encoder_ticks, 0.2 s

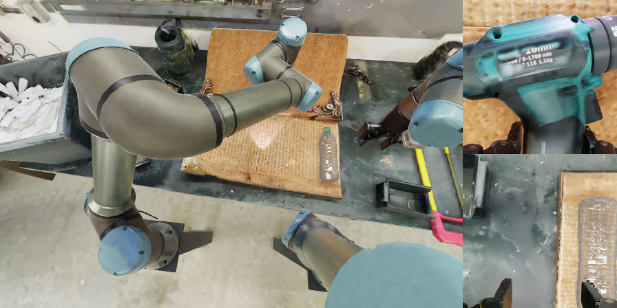R joints 57 -101 123 -110 -92 -29, 378 -397 178, -5 0 -100, 5 100 0, 65. L joints 46 -52 78 -126 -80 -40, 667 -94 100, 24 2 -97, 4 100 3, 52. Camera 77 1 748, 38 9 -92, 10 -99 -6
2701,894,3450,795,1001,1722,65,2567,1453,2937,612,1140,1592,52

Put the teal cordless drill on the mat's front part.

2701,894,3450,795,1001,1722,65,2567,1452,2935,616,1142,1593,13
